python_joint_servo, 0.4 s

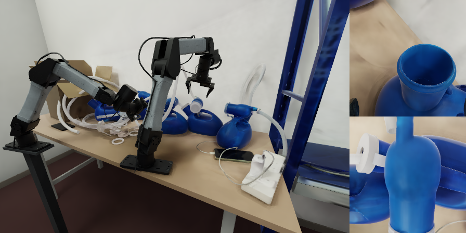R joints -31 110 118 -86 -18 -27, 364 -468 232, 33 16 -93, -1 -98 -18, 98. L joints -71 125 89 -2 -49 -81, 298 -168 127, 89 -24 -40, 13 -70 71, 85. Camera -431 -527 369, 92 22 -33, 23 -97 0
right.servo_j([-0.537, 1.918, 2.063, -1.502, -0.315, -0.465])
right.gripper.move(0.098)
left.servo_j([-1.245, 2.176, 1.554, -0.041, -0.864, -1.416])
left.gripper.move(0.085)

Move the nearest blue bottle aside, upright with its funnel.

left.servo_j([-1.242, 2.166, 1.552, -0.037, -0.863, -1.411])
left.gripper.move(0.086)
